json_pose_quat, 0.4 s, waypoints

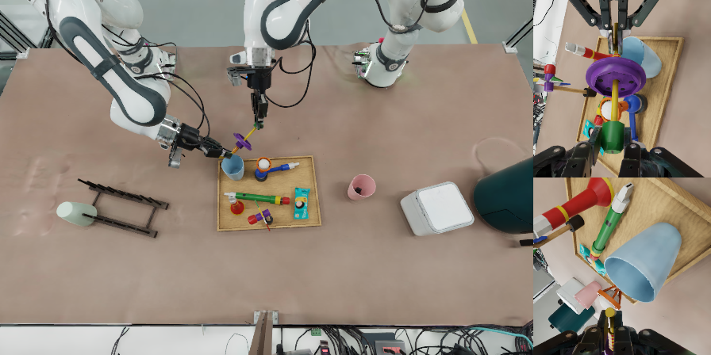R 461 -119 163, 14 83 -53, -73 -27 -62, 7. L 376 -11 215, 64 -2 -77, -74 -28 -61, 24. Camera 829 28 933, -34 -2 -94, 0 100 -2
{"right": {"position": [0.461, -0.119, 0.163], "rotation": [0.463, -0.786, 0.386, 0.136], "gripper": 0.007}, "left": {"position": [0.376, -0.011, 0.215], "rotation": [0.195, -0.750, 0.567, -0.279], "gripper": 0.024}}

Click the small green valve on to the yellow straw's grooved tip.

{"right": {"position": [0.460, -0.118, 0.163], "rotation": [0.464, -0.786, 0.385, 0.137], "gripper": 0.000}, "left": {"position": [0.384, -0.020, 0.213], "rotation": [0.196, -0.751, 0.565, -0.280], "gripper": 0.000}}
